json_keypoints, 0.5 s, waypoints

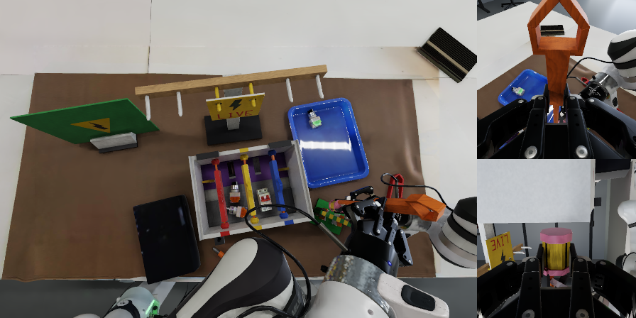R 410 -291 225, 11 99 -11, -99 12 5, 30. L 423 -273 444, 55 -63 -55, -75 -66 1, 20. Camera 454 18 866, 15 -2 -99, 0 -100 2
{"right": {"points": [396.7, -409.8, 237.5, 435.1, -294.3, 223.3, 385.6, -288.3, 226.0]}, "left": {"points": [357.5, -196.9, 509.7, 408.2, -285.9, 444.0, 438.3, -259.4, 443.4]}}

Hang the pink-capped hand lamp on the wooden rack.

{"right": {"points": [390.0, -410.8, 263.2, 408.2, -296.8, 228.9, 388.7, -294.4, 232.5]}, "left": {"points": [357.9, -196.7, 509.7, 416.0, -279.1, 443.9, 431.2, -265.7, 443.6]}}
